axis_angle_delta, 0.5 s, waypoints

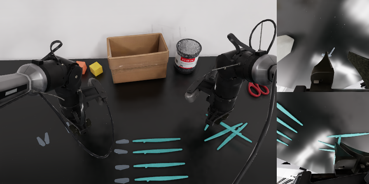R 339 -206 41, -8 -10 -99, 76 -65 1, 6. L 326 208 47, -2 9 -100, -86 -51 -3, 60. Camera 22 29 593, 61 0 -79, -1 -100 -1

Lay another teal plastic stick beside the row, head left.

right position: 0.2 1.3 0.9; rotation: 0.04 -0.05 -1.00 15.1; gripper: 0.0
left position: 1.3 4.0 0.5; rotation: -0.35 -0.12 0.93 12.0; gripper: 6.0
